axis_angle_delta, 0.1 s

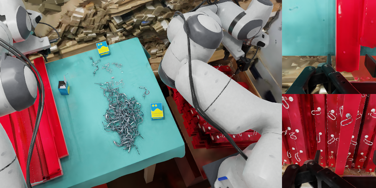R 449 -554 -93, -15 17 -97, 99 6 -14, 88. L 694 237 23, -11 1 -99, 1 100 1, 60. Camera -55 69 987, 43 -16 -89, -35 -94 0

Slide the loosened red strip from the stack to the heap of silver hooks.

right position: 0.0 0.0 0.0; rotation: -0.43 -0.84 -0.32 0.1
left position: 0.5 -0.1 -0.4; rotation: -0.38 -0.86 0.35 1.4; gripper: 6.0
